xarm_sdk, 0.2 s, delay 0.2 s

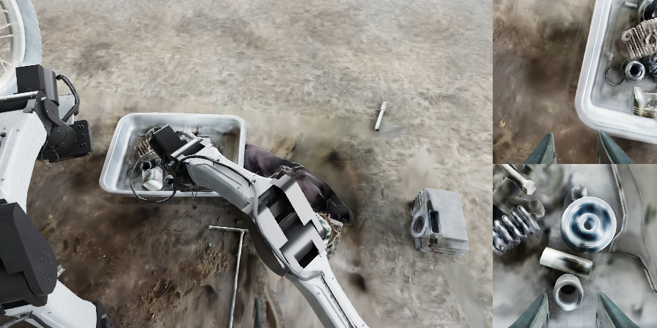R 403 129 34, 45 2 -89, 9 -100 3, 33. L 354 374 189, 39 13 -91, 33 -94 0, 30. Camera -100 -39 830, 58 6 -81, 11 -99 0
right.set_servo_cartesian([402.7, 128.9, 34.1, 178.4, -26.5, 5.7])
right.set_gripper_position(282)
left.set_servo_cartesian([354.1, 374.1, 188.5, 179.9, -24.3, 19.3])
left.set_gripper_position(258)

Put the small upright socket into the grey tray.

right.set_servo_cartesian([410.3, 132.7, 66.8, 179.3, -29.6, 5.3])
right.set_gripper_position(283)
left.set_servo_cartesian([354.3, 374.4, 188.5, 179.9, -24.4, 19.4])
left.set_gripper_position(254)
